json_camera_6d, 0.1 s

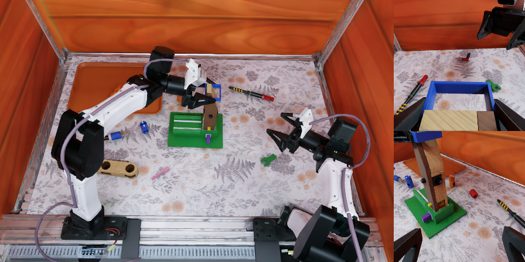R 252 -23 867, -72 -46 51, 67 -64 37, 77. L 48 -120 864, 96 16 25, -3 89 -45, 54. Camera 957, 3 -48 -88
{"right": {"position": [0.252, -0.023, 0.867], "rotation": [-0.154, -0.612, -0.776, 0.671, -0.641, 0.372], "gripper": 0.077}, "left": {"position": [0.048, -0.120, 0.864], "rotation": [0.293, -0.421, -0.859, -0.035, 0.893, -0.449], "gripper": 0.054}}

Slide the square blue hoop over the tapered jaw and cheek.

{"right": {"position": [0.252, -0.023, 0.867], "rotation": [-0.154, -0.613, -0.775, 0.671, -0.641, 0.373], "gripper": 0.078}, "left": {"position": [0.048, -0.114, 0.875], "rotation": [0.298, -0.437, -0.849, -0.036, 0.884, -0.467], "gripper": 0.013}}
